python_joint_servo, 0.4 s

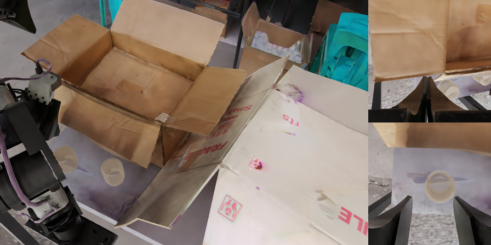R joints 63 70 42 -38 34 56, 177 -41 183, 65 5 -76, 1 -100 -5, 46. L joints -12 87 87 -53 8 -19, 355 117 326, 55 -26 -79, -2 -95 31, 0. Camera -136 -588 870, 56 27 -78, 45 -89 1
right.servo_j([1.091, 1.219, 0.727, -0.657, 0.592, 0.971])
right.gripper.move(0.046)
left.servo_j([-0.212, 1.520, 1.517, -0.921, 0.147, -0.336])
left.gripper.move(0.000)

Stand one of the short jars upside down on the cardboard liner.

right.servo_j([1.109, 1.287, 0.603, -0.501, 0.607, 0.996])
right.gripper.move(0.082)
